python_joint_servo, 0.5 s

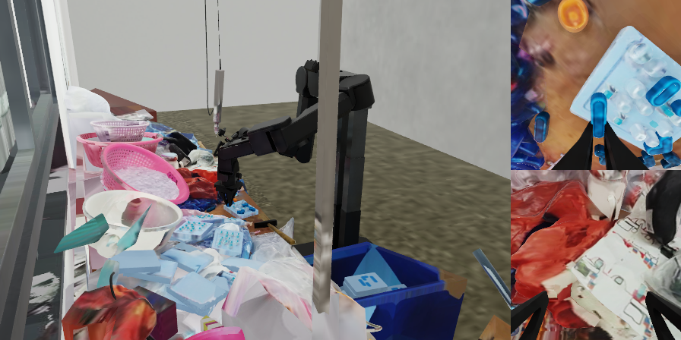R joints -2 6 -2 -108 -5 0 58, 450 -240 118, 80 -2 -60, -1 -100 3, 99. L joints 71 -13 -98 54 -4 -68 -4, 504 104 35, 0 -2 -100, -74 67 -1, 10. Camera 976 1756 807, -31 -89 -34, -94 33 0
right.servo_j([-0.043, 0.098, -0.042, -1.881, -0.079, 0.006, 1.006])
right.gripper.move(0.099)
left.servo_j([1.236, -0.221, -1.713, 0.951, -0.063, -1.195, -0.065])
left.gripper.move(0.010)

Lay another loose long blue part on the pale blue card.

left.servo_j([1.231, -0.210, -1.723, 0.948, -0.070, -1.190, -0.070])
left.gripper.move(0.005)
